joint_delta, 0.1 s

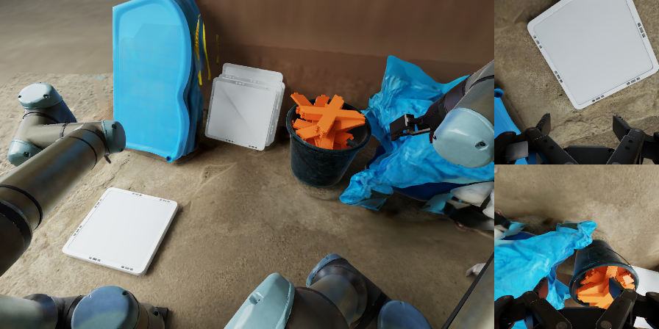R joints 46 -127 112 -96 -71 -40, 375 -363 419, 47 1 -88, -1 100 0, 88. L joints 99 -98 120 -122 -88 -39, 415 526 202, 15 7 -99, -75 66 -6, 88. Camera -126 4 853, 67 4 -74, 6 -100 0

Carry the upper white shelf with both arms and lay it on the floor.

L592595522437484419500
